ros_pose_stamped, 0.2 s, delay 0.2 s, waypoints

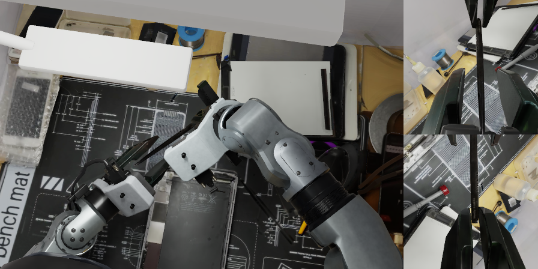R 336 -29 115, 23 43 -88, 54 69 48, 6. L 289 23 88, 83 -53 -17, -54 -69 -48, 30. Camera 121 -73 819, 27 5 -96, 19 -98 0
right_pose: {position: {x: 0.3361, y: -0.0286, z: 0.1148}, orientation: {x: 0.306, y: 0.919, z: 0.246, w: 0.043}}
right_gripper: {position: 0.0062}
left_pose: {position: {x: 0.2886, y: 0.0229, z: 0.0877}, orientation: {x: 0.657, y: -0.391, z: 0.644, w: 0.021}}
left_gripper: {position: 0.0298}

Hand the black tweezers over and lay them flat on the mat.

right_pose: {position: {x: 0.3351, y: -0.0289, z: 0.1153}, orientation: {x: 0.307, y: 0.918, z: 0.249, w: 0.042}}
right_gripper: {position: 0.0000}
left_pose: {position: {x: 0.2945, y: 0.0200, z: 0.0843}, orientation: {x: 0.657, y: -0.389, z: 0.645, w: 0.023}}
left_gripper: {position: 0.0291}
